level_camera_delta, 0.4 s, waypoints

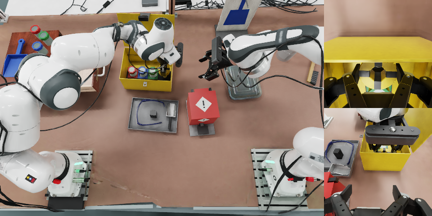R 148 867 496, -70 71 7, 9 0 100, 88. L -30 957 552, -1 100 0, -9 0 -100, 65. Camera 1038, -4 95 32, 100 5 0

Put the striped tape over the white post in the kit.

R500500500500500500499 L501501501500500499460
